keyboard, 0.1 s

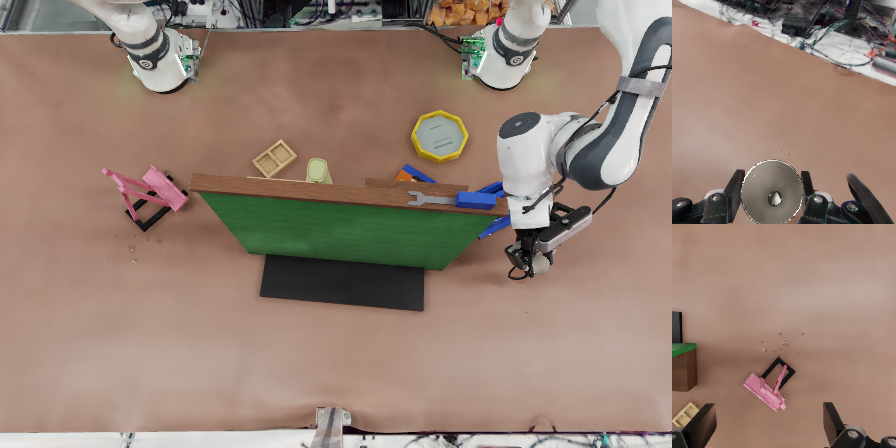R -578 535 276, 2 100 2, -100 2 3, 85. L 435 875 210, 36 76 -55, -85 2 -52, 47. Camera 1042, -1 94 34, 100 2 0

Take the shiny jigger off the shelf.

L> f8 x40
